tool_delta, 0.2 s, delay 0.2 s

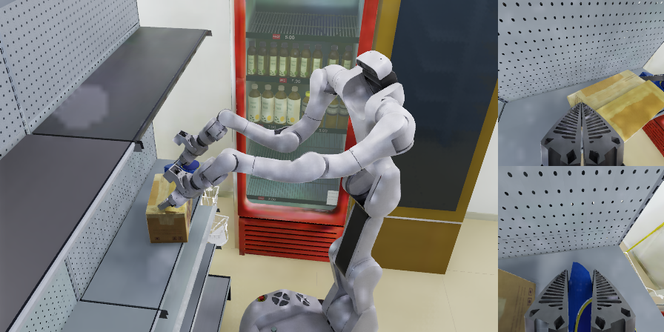R -353 1233 1774, -64 75 19, 29 0 96, 60. L -333 1143 1399, -63 71 31, 44 0 90, 0. Base. Camera 1315, 0 56 83, 100 0 0

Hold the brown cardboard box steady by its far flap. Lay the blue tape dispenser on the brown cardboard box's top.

R501499498500500500459 L500500500500500500500 B500500500
